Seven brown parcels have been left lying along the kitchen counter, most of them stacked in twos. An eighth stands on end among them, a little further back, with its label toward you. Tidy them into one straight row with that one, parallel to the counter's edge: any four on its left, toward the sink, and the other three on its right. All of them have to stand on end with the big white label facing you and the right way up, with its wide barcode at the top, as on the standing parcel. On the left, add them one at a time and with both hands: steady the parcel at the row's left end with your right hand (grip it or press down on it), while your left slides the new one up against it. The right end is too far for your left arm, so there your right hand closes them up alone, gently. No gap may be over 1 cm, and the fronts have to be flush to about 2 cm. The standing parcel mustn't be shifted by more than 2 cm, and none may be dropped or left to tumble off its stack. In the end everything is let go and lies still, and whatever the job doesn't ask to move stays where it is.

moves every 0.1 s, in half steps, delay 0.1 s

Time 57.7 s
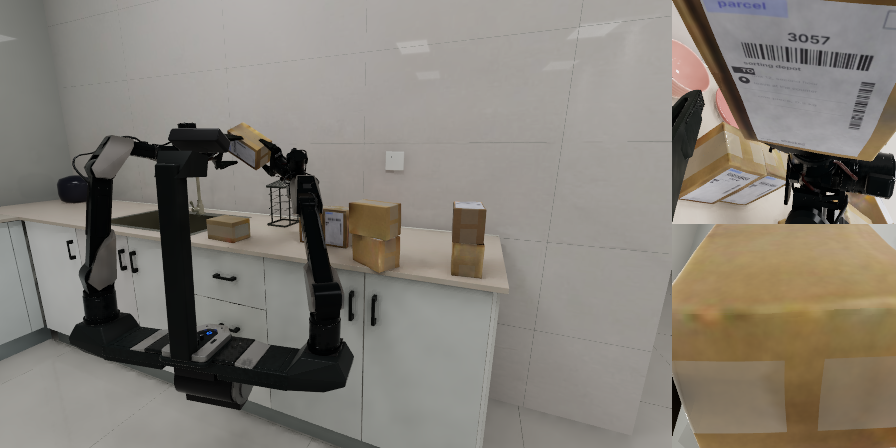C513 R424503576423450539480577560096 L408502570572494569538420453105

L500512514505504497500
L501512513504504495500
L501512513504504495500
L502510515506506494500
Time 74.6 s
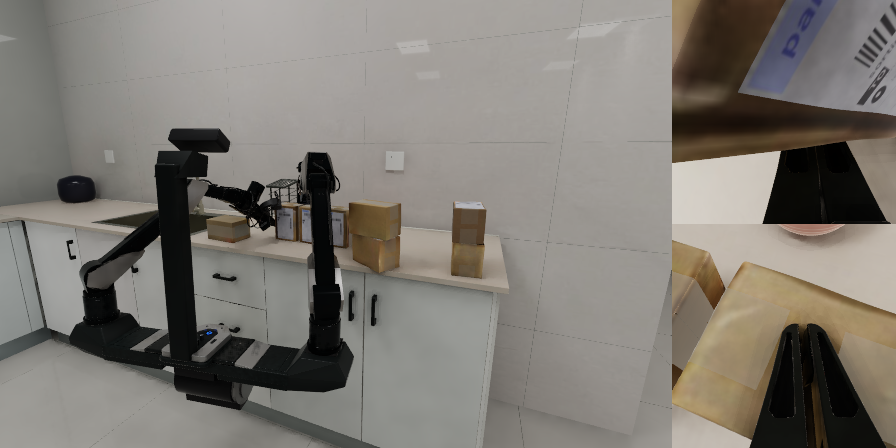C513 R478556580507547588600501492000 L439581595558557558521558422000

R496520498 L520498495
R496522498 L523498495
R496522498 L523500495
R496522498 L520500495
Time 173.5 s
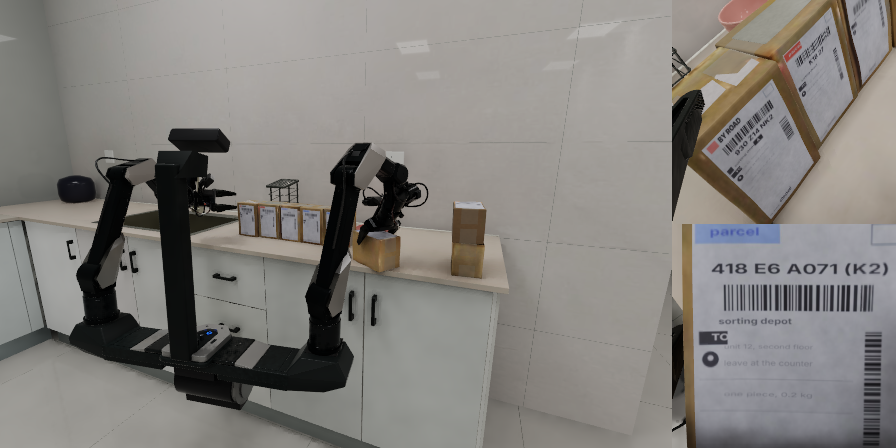C513 R528576516470582549585500552087 L399551580595509531526534410105

R497504499498500501471
R497504499498500501480
R497502499498500501481
R497502499500500500481
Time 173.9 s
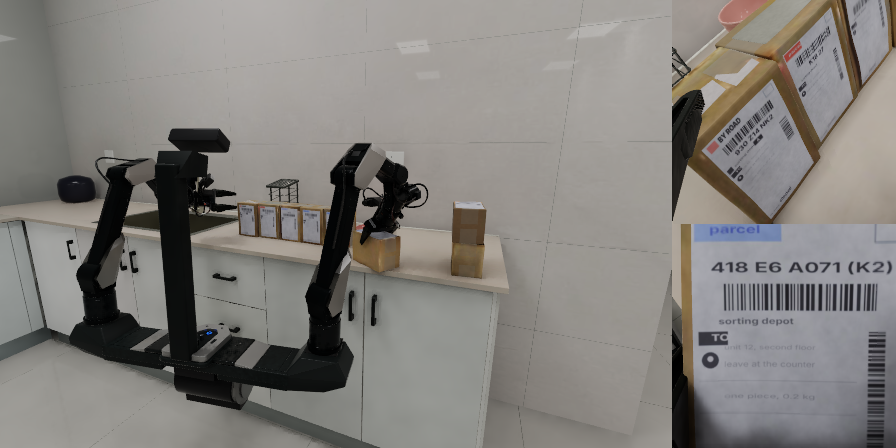C513 R528576516470582549585500552082 L399551580595509531526534410105

hold
R497502499
hold
hold
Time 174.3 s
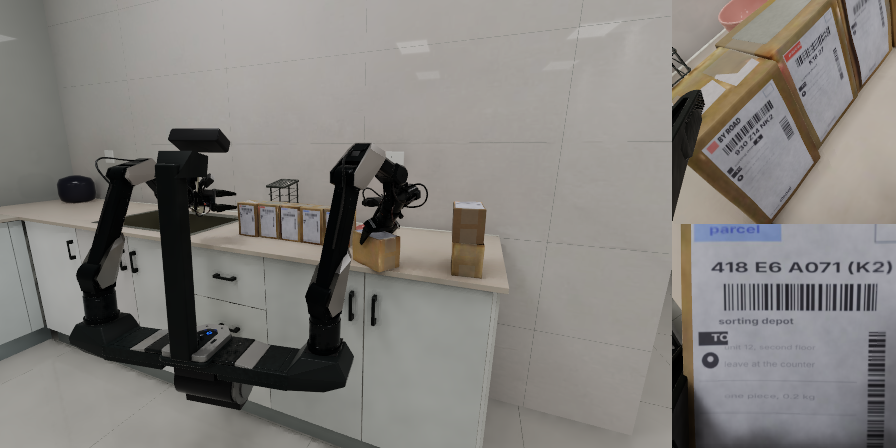C513 R528576516470582549585500552082 L399551580595509531526534410105

R498476501 L517506485497508499500
R497452502 L535510469494516499500
R490444514507494500490 L553516456491524496500
R480452522510490501490 L563518449490528495500
R478466518508490502490 L551518461492522498500
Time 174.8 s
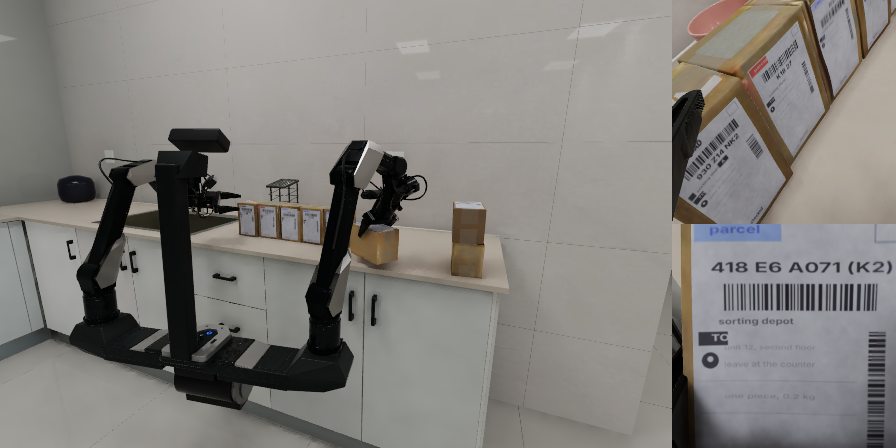C513 R525568517467581549584501555082 L407554574598507518515529405105

R464478525508486502490 L547514462493522497500
R446486531507480503490 L549508458492526495500
R440488532505480504490 L550510460492524495500
R440488528505482504490 L547508462493522497500
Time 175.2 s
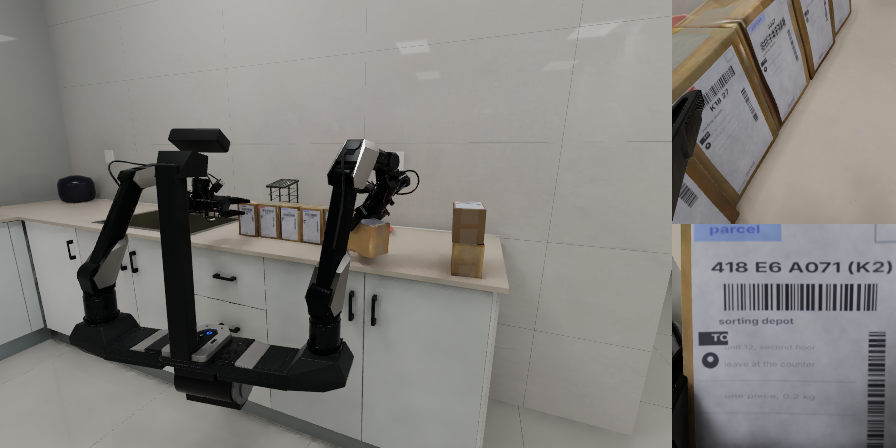C513 R514565522459578547576501565082 L416557566600506501500522402105

R434490527505480504490 L545506458495524496500
R427490526506478506490 L545502455494526494500
R455492518505486504490 L530502472498516497500
R457488517505488504490 L530504477498514497500
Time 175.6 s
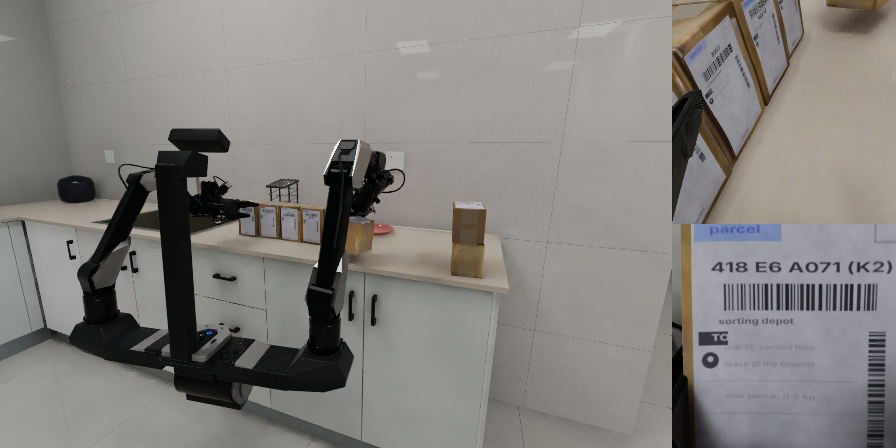C513 R503564525452576543568502573082 L422558560599504489488518402105

R446484519509486506490 L535502473497520495500
R428478524511480507490 L544504465496524493500
R455486514508488505490 L530506479496514498500
R455484518510488505490 L524506483499512498500
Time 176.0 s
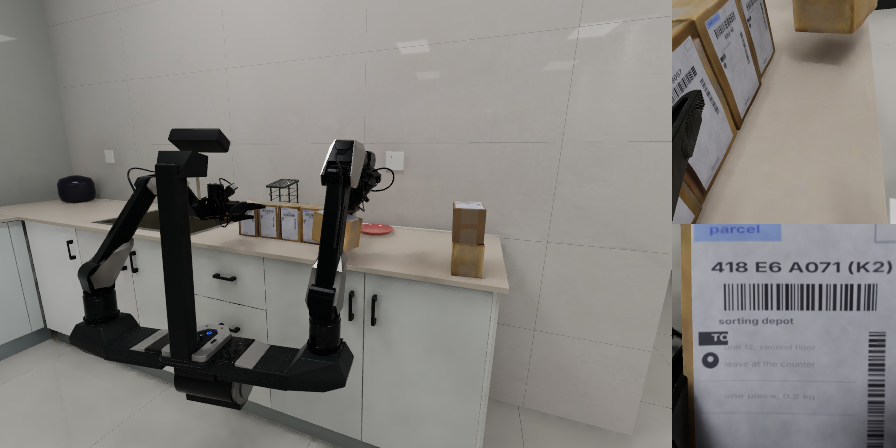C513 R492562529445572541561502579082 L429559555597500477477516404105

R446480526514486508490 L524502483500512496500
R429476530515480509490 L532506480497514495500
R458486519510486505490 L522508486498510497500
R461490524512486504490 L509502492
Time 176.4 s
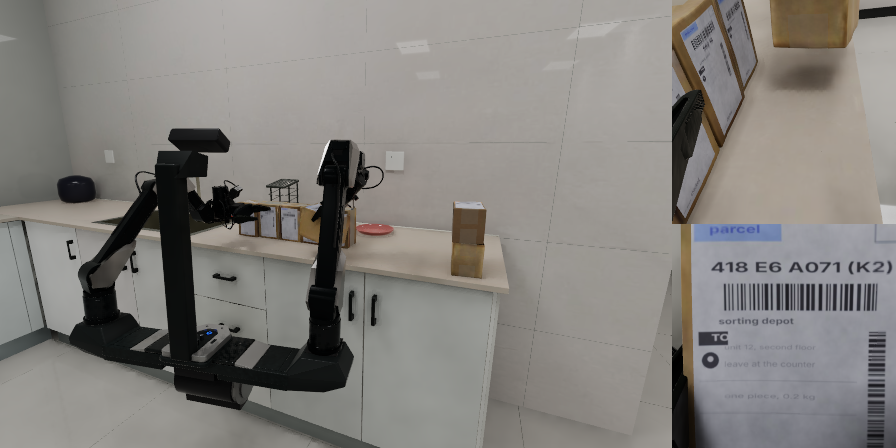C513 R482559532438567540553499585082 L432560553596497471472515405105

R450490533516484507490 L504496495
R433488539517478508490 L502494496
R432494535514480508490 L502494496
R440498532514482508490 L501496494
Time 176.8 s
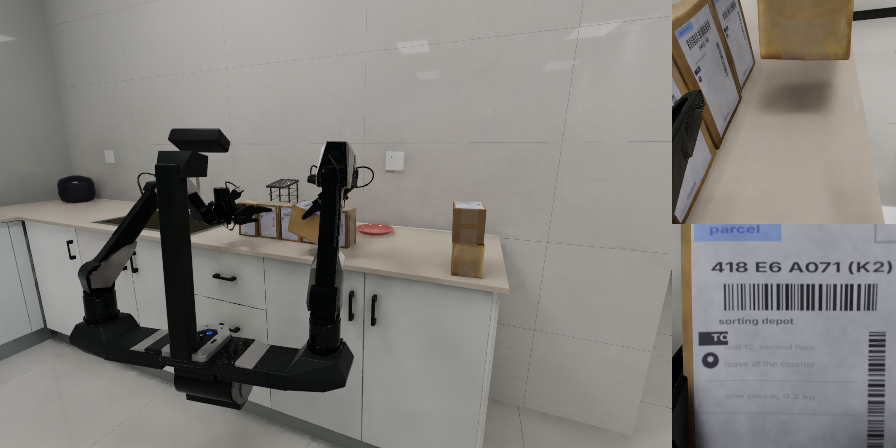C513 R471558539430561538543493590082 L433560553596497471472515405105

R449498524511484507490 L501496494
R460498520509488506490 L502498496
R474498516507492503490
R480496513507492503490
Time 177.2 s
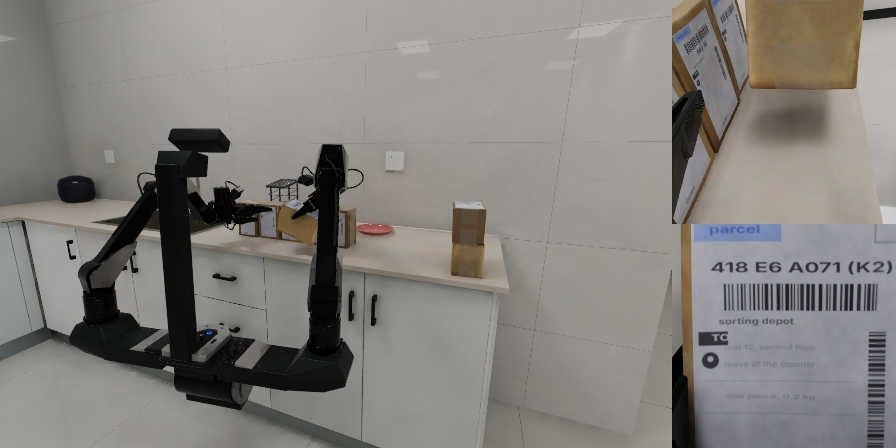C513 R463559542425556535536490593082 L433560553595497470471515406105

R480494510507494503490
R480494510507494503490
R482496509507494503490
R484498508507494503490
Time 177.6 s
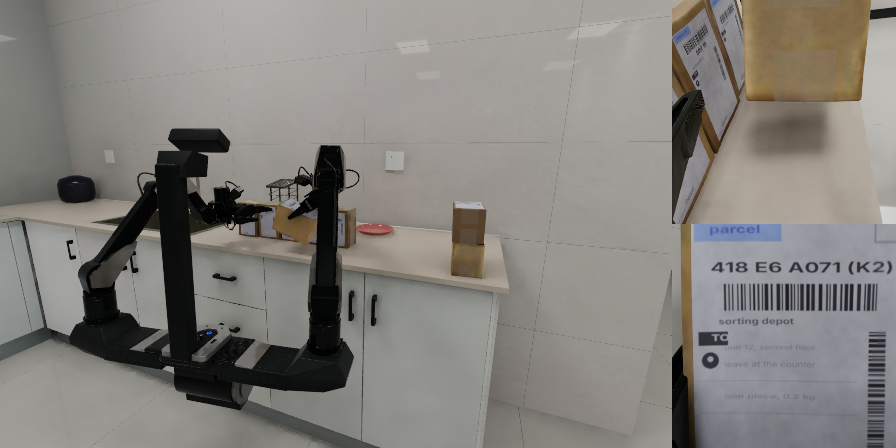C513 R459558543423554534532487594082 L433560553595497470471515406105

R486498508504496502490
R485496507504496502490
R488496507504496502490
R493494504
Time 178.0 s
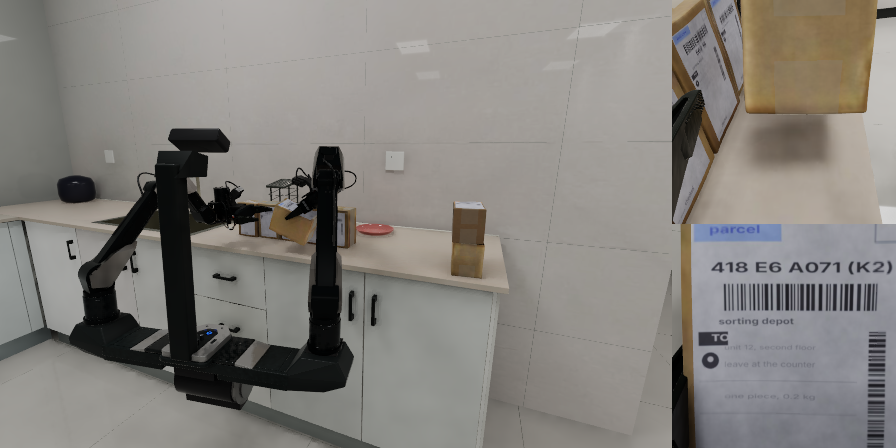C513 R457559544422553532530487594082 L433560553595497470471515406105

R498494504
R500492504
R500492504
R499494503
R499494503
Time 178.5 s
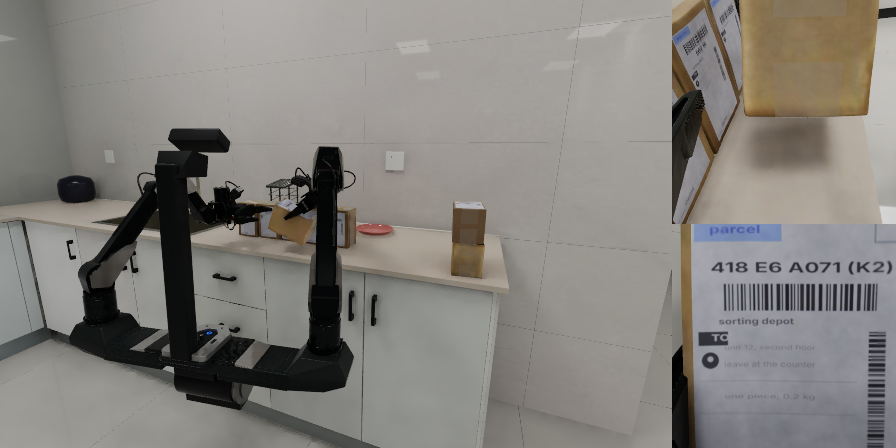C513 R456559544422553532530486594082 L433560553595497470471515406105

R501496502
hold
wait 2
L521508489
L544518480
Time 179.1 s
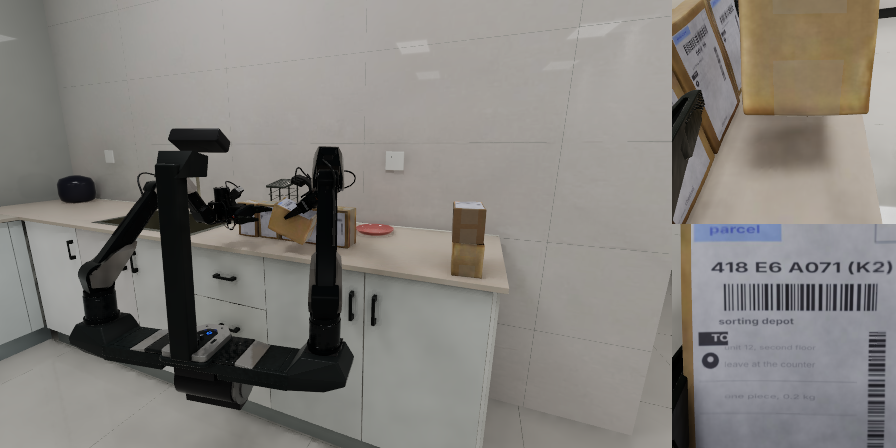C513 R456558545421553532530486594082 L434560552595497470471516406105

L558524476
L555526482
L545520489
L532514492
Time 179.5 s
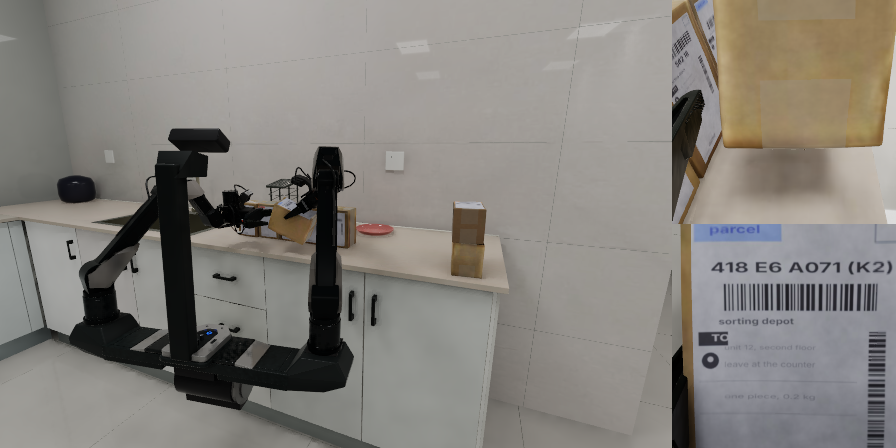C513 R456558545421553532530486594082 L444563548595496470471516406105

L526512493
L523510495
L521512496
L518512498
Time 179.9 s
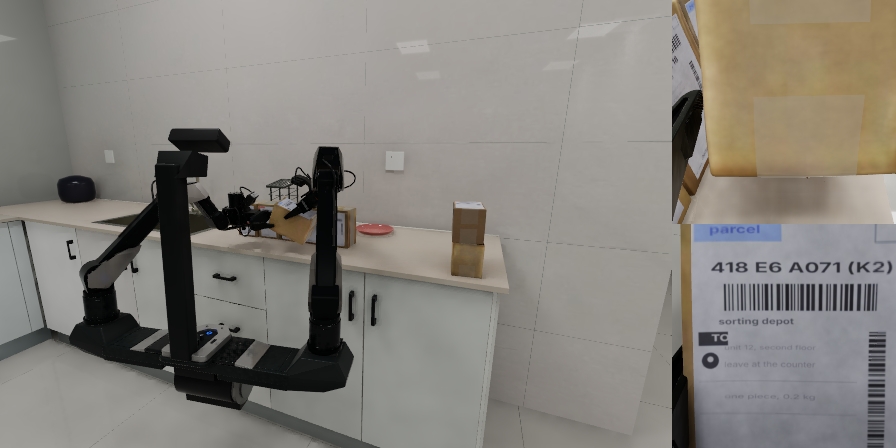C513 R456558545421553532530486594082 L449565547595496470470516406105

L515510498
L515508498
L515508498
L512508497
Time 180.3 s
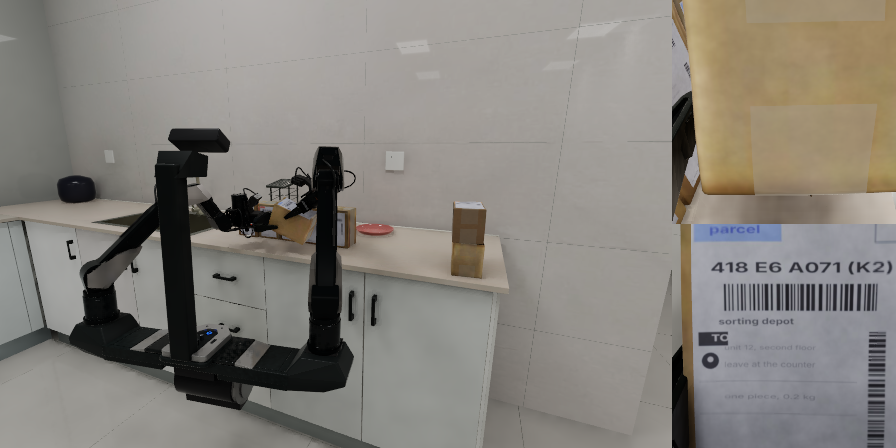C513 R456558545421553532530486594082 L451566546595496470470516406105

L507508500501498502460
L503506501501498502460
L501504502499498503470
L500504500498500501479
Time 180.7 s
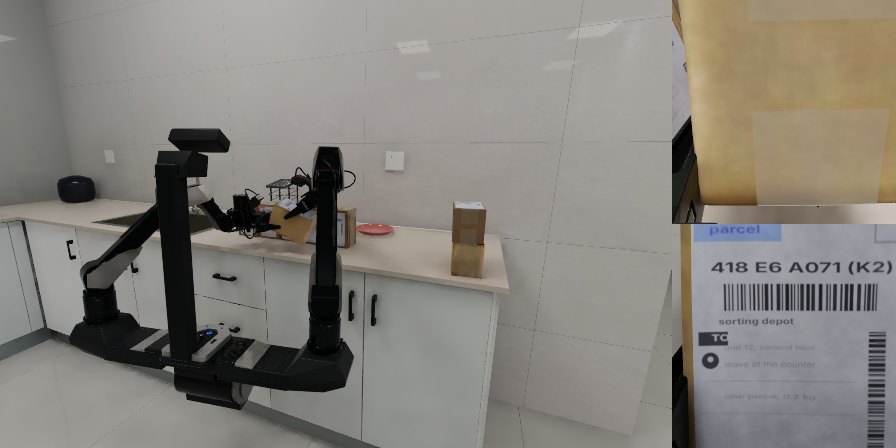C513 R456558544421553532529486595082 L452566546595497470471516406082

L500504500498500501480
L500504500500500500480
hold
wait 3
R499500503500500500525
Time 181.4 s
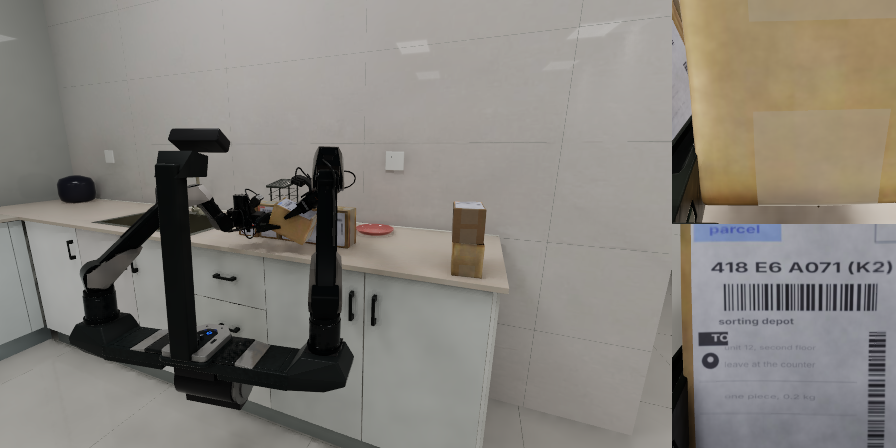C513 R456558544421553532529486595082 L452566547595497470471516406082

R498498501501500502525
R499500498500500500518
R499504494 L500492500
R500502496 L500490500
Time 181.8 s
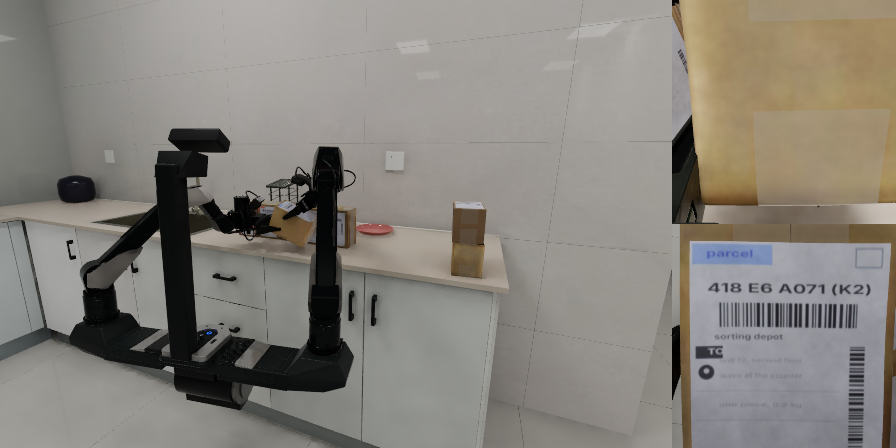C513 R456558545421552533530485594106 L453568547596498471471515405082

L500490500
L500492500
R518490491 L500496500
R537476484
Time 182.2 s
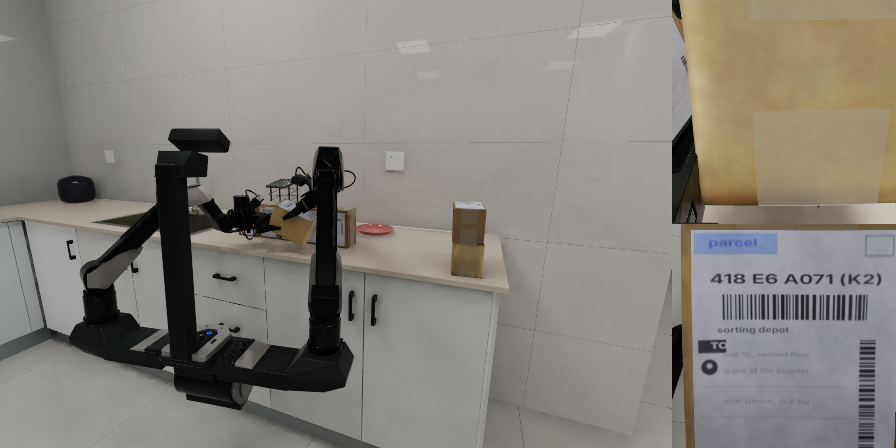C513 R457558544421553532529485595106 L453567547596497471471515405082

R555462482
R560456479
R547466485
R537468484504508495500 L504496495507498507490
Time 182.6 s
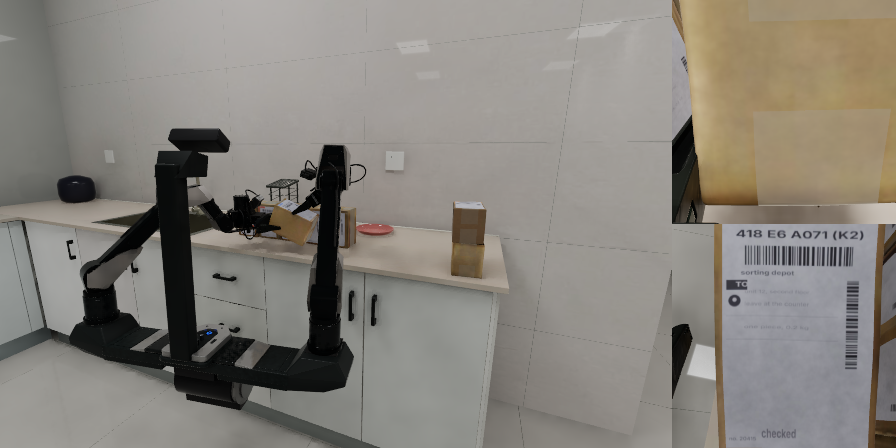C513 R467551540421552533529485594106 L453567547596497470471515405082

R532468480506510491500 L511492491513498513490
R526456470511514484500 L517478482519498519490
R523450465514516477500 L522470479524498520490
R509446454516512473500 L521470477525500522490
